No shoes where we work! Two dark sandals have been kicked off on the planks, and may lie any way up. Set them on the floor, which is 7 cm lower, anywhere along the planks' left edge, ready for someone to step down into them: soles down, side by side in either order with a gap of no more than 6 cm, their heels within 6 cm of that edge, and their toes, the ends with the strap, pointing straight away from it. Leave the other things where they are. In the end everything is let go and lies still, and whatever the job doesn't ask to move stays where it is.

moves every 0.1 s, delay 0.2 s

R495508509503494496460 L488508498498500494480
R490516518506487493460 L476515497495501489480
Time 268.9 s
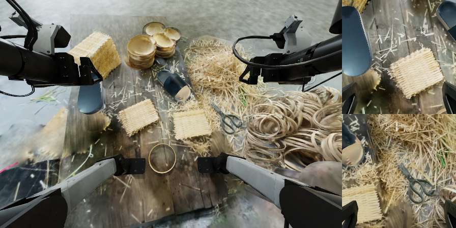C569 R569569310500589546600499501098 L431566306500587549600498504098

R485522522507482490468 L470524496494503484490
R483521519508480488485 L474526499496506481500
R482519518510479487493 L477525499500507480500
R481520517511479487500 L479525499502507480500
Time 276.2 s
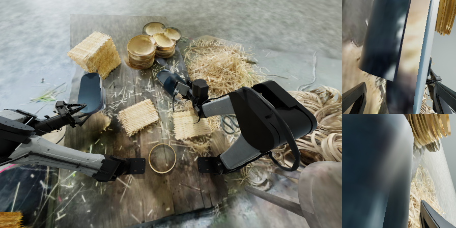C569 R521627353473540588533418547044 L386628307561539569528408528079

R500498501
hold
hold
R501499501501501501460 L500500500500500500460
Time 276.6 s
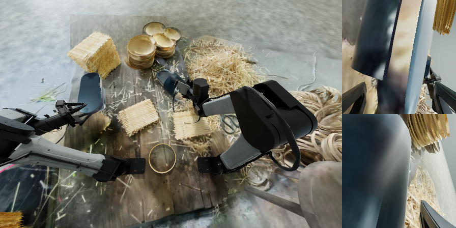C569 R520627353472540588533418547044 L387627307562539568527408528079

R501499501501501501460 L500500500500500500460
R501499501500501500480 L500500500500500500460
R499510494496499498492 L500502500500501500461
R499509494497499499492 L500504498499501500470
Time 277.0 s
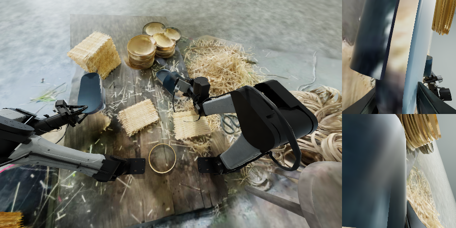C569 R521624355473536589535417544008 L387626307561539569527408527036

R500508495497499499493 L500507495497502500476
R501508495 L499508495496501500478
R500508495 L500508495495501500479
R500507495 L500508495495501499479
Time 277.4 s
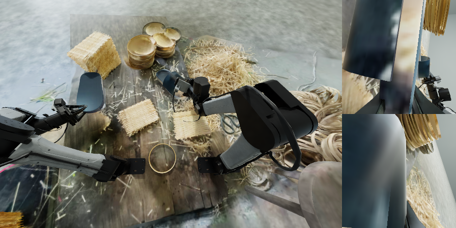C569 R521624355473536589535417544007 L387624309561536571528407524022

R500507495 L500508496495501499490
R500500496502498500493 L500497491496503502490
R499493497506497501493 L500487486496504504490
R497489497508494502493 L499485484498508511490
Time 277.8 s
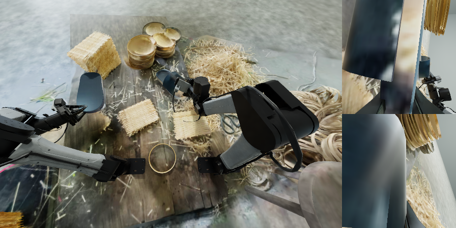C569 R521624355473536589536418544007 L387624309561536570528407524022

R495483500510492502493 L497485485501510519490
R492479504511489503493 L495485487504512524490
R490475507511487504493 L494483489505513525490
R488473510510485504493 L493481491507513526490
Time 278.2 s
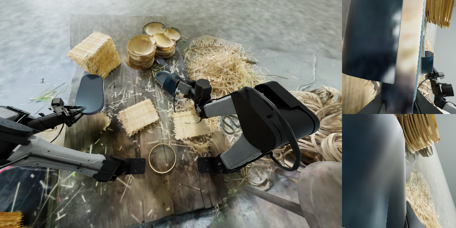C569 R521624353468533589533416543007 L388622305563544564536410526020

R486471513510484504494 L492480493509513526490
R483468517510483504494 L492478494510514527490
R480465520511482503494 L492477495511514527490
R479466521511482503494 L491475497513514527490
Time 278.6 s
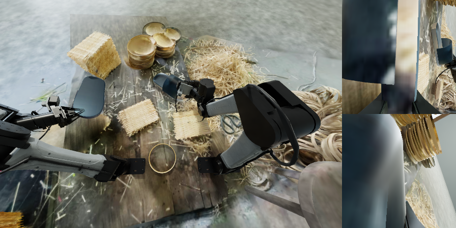C569 R519624353456532584529416547007 L388620300561558555558421520018

R479467522511482503494 L492474498514515526490
R480469523511482504494 L493472500516515525490
R481469523511483504494 L494471501517516525490
R481471523511483504494 L494471502518516524490
